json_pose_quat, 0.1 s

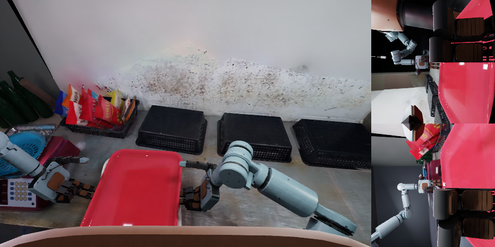R 372 23 207, 23 95 20, 45 -29 84, 145, tips -79 -43 124, -125 -204 92, -101 -217 86, -14 -81 62, 5 -92 53. L 389 369 201, 7 -97 23, -43 -24 -87, 141, tips -81 49 120, -115 206 91, -90 218 86, -12 82 61, 8 91 52. Base. Camera 59 -1 806, 71 0 -70, 1 -100 0
{"right": {"position": [0.372, 0.023, 0.207], "rotation": [0.112, -0.237, -0.585, -0.767], "gripper": 0.145, "thumb": [-0.079, -0.043, 0.124], "index": [-0.125, -0.204, 0.092], "middle": [-0.101, -0.217, 0.086], "ring": [-0.014, -0.081, 0.062], "little": [0.005, -0.092, 0.053]}, "left": {"position": [0.389, 0.369, 0.201], "rotation": [0.152, 0.164, -0.598, 0.770], "gripper": 0.141, "thumb": [-0.081, 0.049, 0.120], "index": [-0.115, 0.206, 0.091], "middle": [-0.090, 0.218, 0.086], "ring": [-0.012, 0.082, 0.061], "little": [0.008, 0.091, 0.052]}, "base": [0.000, 0.000, 0.000]}

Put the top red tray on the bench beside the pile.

{"right": {"rotation": [0.111, -0.238, -0.585, -0.767], "gripper": 0.144, "thumb": [-0.078, -0.043, 0.124], "middle": [-0.100, -0.217, 0.086]}, "left": {"rotation": [0.152, 0.165, -0.598, 0.770], "gripper": 0.143, "index": [-0.115, 0.205, 0.092], "middle": [-0.090, 0.218, 0.087], "little": [0.008, 0.092, 0.053]}}
